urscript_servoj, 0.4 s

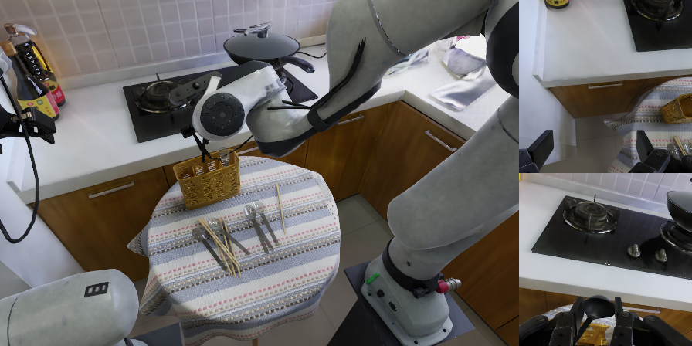R joints 3 -7 42 -138 -76 149 95, 467 36 298, 79 0 -61, 16 -97 20, 37. L joints 3 -65 7 -162 1 126 7, 351 391 412, 50 -3 -86, 1 -100 4, 87. Camera -197 92 791, 65 -21 -73, -30 -95 0
servoj([0.0556, -0.1268, 0.7397, -2.4012, -1.3335, 2.5976, 1.6599]) # right
rq_move(149) # right
servoj([0.0610, -1.1345, 0.1160, -2.8229, 0.0158, 2.1957, 0.1163]) # left
rq_move(1) # left

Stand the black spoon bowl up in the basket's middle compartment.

servoj([0.0446, 0.0235, 0.7565, -2.3845, -1.5069, 2.5454, 1.8024]) # right
rq_move(254) # right
